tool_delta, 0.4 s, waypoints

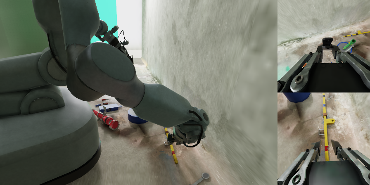R 174 510 597, -2 82 57, 100 0 3, 34. L -53 167 1076, 67 73 12, -5 21 -98, 26. Camera 558, 0 36 93, 100 0 0

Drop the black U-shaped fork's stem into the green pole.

R500500500500500500499 L517581507520482457474
